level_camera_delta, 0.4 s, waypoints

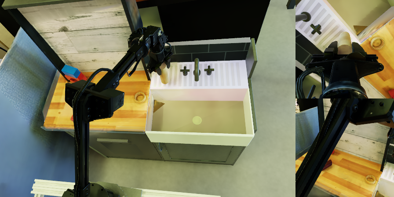R -71 594 430, 0 100 1, -75 1 -66, 29. Camera 700, -17 87 47, 98 19 0

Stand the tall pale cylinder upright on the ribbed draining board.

R514512523499501501471
